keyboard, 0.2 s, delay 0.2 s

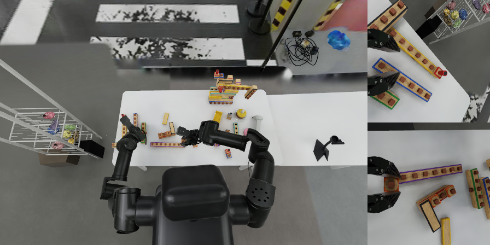R -16 1258 355, -45 89 11, 22 0 97, 30. L -387 1253 430, -43 82 38, 72 5 70, 42. Camera 1337, -1 93 37, 100 1 0

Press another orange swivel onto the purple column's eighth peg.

R> f10 s1 q2 x30 L> d4 w13 k1 e7 l1
